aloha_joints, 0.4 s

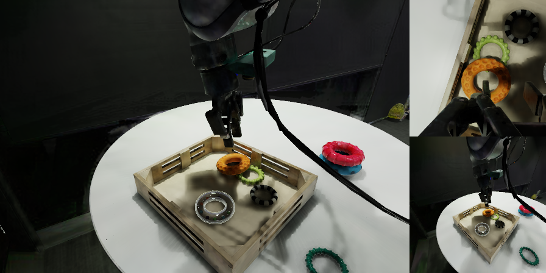R joints 30 49 -11 -60 4 95 -9, 654 268 111, -18 -14 -97, -51 86 -3, 46. Camera 281 549 376, 77 -42 -49, -50 -86 -4
[0.527, 0.853, -0.198, -1.053, 0.069, 1.667, -0.157, 0.52]

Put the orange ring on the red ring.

[0.496, 0.958, -0.174, -0.908, 0.110, 1.632, -0.160, 0.52]
